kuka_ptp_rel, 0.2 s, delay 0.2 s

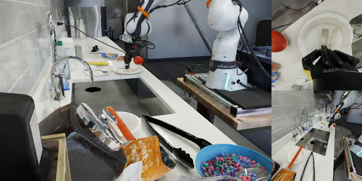R joints -59 31 10 -120 -3 157 -22, 402 -453 197, 10 -4 -99, 45 89 0, 10. Camera 639 931 553, -20 -92 -35, -98 21 0

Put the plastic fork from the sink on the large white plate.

PTP_REL {A1 0.07, A2 0.12, A3 -0.06, A4 -0.02, A5 0.01, A6 0.15, A7 0.01}
GRIP(0.0)
